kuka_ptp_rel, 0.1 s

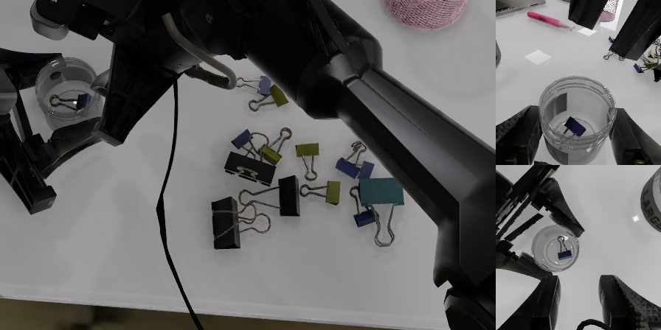R joints 40 120 -101 14 47 -33, 363 79 92, 18 41 -89, 94 -33 3, 30. L joints -2 121 -40 66 -57 -22, 353 126 28, 50 -76 -41, -83 -56 2, 50. Camera 10 1 853, 34 -3 -94, 5 -100 5

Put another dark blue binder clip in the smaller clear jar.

R: PTP_REL {A1 -2.33, A2 0.81, A3 -1.00, A4 -2.60, A5 3.71, A6 6.48}
R: GRIP(31.1)
L: GRIP(43.7)
